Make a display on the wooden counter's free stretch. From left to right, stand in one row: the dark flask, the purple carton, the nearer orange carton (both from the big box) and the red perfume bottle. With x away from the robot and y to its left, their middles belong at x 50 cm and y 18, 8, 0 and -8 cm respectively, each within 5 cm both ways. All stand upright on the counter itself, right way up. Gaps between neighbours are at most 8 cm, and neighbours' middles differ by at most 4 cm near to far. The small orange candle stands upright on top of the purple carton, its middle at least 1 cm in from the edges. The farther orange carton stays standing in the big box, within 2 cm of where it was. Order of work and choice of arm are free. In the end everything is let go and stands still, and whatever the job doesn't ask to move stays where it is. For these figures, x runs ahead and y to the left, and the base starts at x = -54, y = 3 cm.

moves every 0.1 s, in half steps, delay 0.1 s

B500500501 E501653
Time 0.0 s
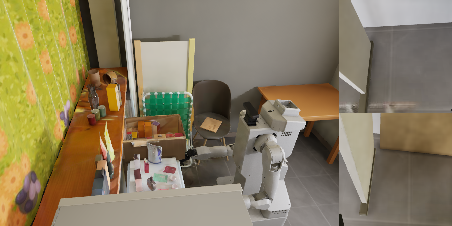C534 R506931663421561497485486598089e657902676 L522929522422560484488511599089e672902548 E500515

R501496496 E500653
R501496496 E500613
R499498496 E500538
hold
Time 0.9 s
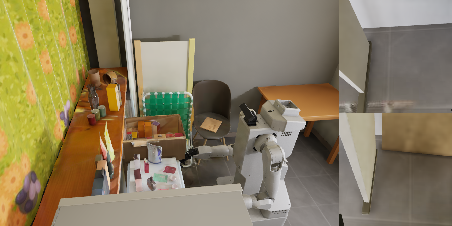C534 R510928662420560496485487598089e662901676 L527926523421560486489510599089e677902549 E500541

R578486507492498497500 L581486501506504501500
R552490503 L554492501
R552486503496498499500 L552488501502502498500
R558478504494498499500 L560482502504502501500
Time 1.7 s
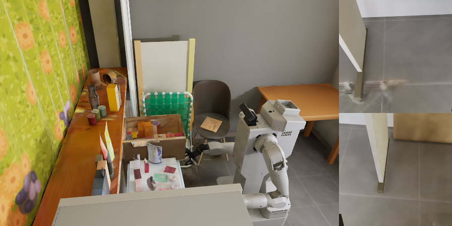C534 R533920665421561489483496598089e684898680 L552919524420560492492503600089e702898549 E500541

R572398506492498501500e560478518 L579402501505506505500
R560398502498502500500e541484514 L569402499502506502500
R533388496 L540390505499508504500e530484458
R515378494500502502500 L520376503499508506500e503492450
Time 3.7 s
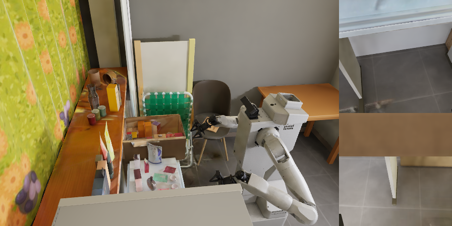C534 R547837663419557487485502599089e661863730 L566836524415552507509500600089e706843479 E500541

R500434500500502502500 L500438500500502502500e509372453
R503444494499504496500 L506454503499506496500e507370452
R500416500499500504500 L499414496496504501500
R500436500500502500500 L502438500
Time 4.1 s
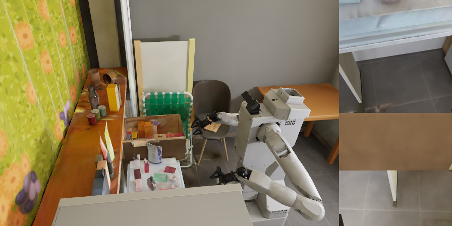C534 R546829663418557488487501599089e661855729 L566828524414551509510500600089e707828474 E500541

R503462496503504494500 L502466502e511402481
R500436500500502500500 L500438500500504502500e504394474
R503446496498502498500 L506452503
R500462500503504496500 L499460496
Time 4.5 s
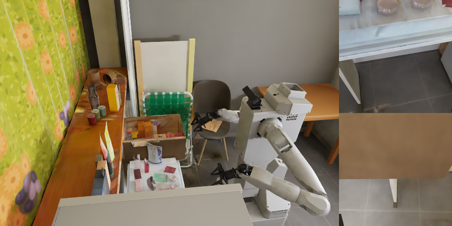C534 R547819663418557489488502599089e662845727 L566817524414550510512500599089e709811471 E500541

R500436498500502502500 L501440504500502500500
R503446494501502496500 L504448501
R500416500499498504500 L497408495499502504500
R500436500500500500500 L500436500
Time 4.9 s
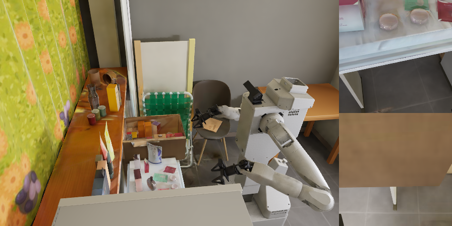C534 R547812662418557490488501599089e663837726 L566810524414550511513500599089e709801470 E500541

R500460498503504496500 L500464500
R500436498500502502500 L504442503502504500500
R501442496501504496500 L504446501
R500416500499500504500 L499410496499502504500
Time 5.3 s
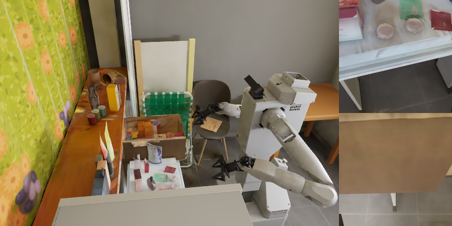C534 R547802662418556491489501599089e663828724 L566801524414549513515500599089e710791471 E500541

R500436498500500500500 L501440504
R501460496503504494500 L500462500
R500434498500502502500 L502440502500502502500
R501444496501504496500 L502446498
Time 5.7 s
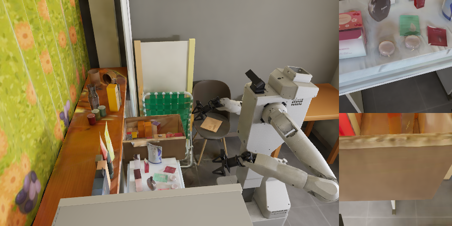C534 R547792662418556491490501600089e664817724 L567791524414549514516500599089e711780471 E500541

R500418498497500504500 L499410496499502504500e503446508
R500436500500502500500 L502438502e506450513
R500462498503504494500 L500462498
R500462498503504494500 L500484500
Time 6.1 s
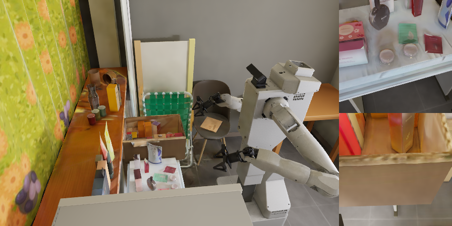C534 R547782662417555492491501600089e664809722 L566781524413547515518500598089e712772472 E500541

R503456496501502494500 L502492498
R500452498 L502490498e513456520
R500458498 L502490500e511466522
R502466498 L500494500
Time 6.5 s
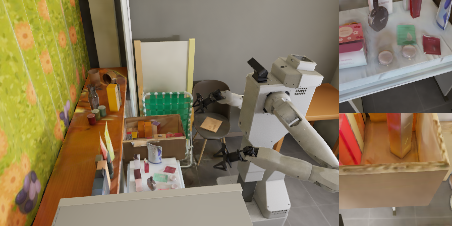C534 R547776661418557493492501600089e665801721 L567780524413547515518500598089e713763473 E500541

R502472500
R502480500 L500506502
R500480500500502500500 L502510502
R500482500 L500506500e508494517
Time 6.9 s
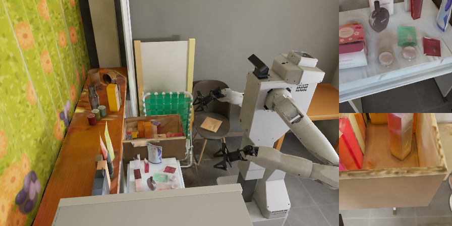C534 R547771661418557493492501600089e666795720 L566778524413547515517500599089e715760476 E500541

R500482498 L500508500e507498519
R502484498
R502492498 L498496500
hold
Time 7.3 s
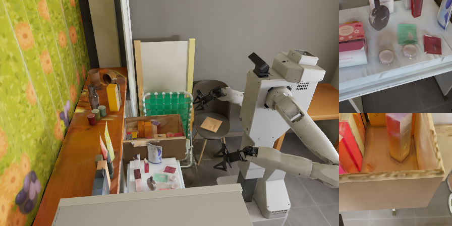C534 R547769661418557494493500600089e666794720 L567780524413548515517500599089e715759477 E500541

hold
hold
hold
hold
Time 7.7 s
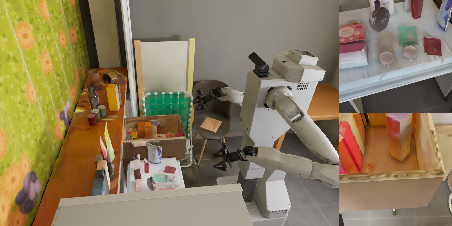C534 R547769661418557494493501600089e666794719 L566779524413547515517500599089e715759477 E500541

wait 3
B505500500
B510501500
B515501500
B518502500
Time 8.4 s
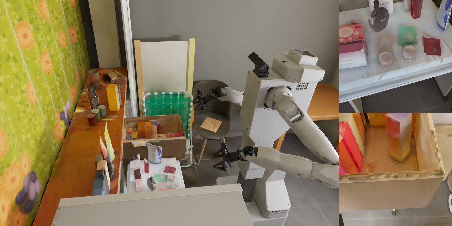C534 R546769661418557494493501600089e665794719 L565780524413547516518500598089e714759477 E500541

B520502500
B520502500
B520503500
B520503500
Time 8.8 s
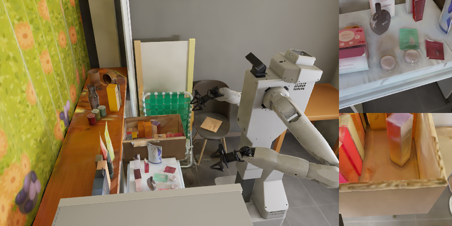C534 R541769660418557494493501600089e660794718 L560780523413547515517500598089e709759476 E500541

B520503500
B520503500
B520503500
B520503500
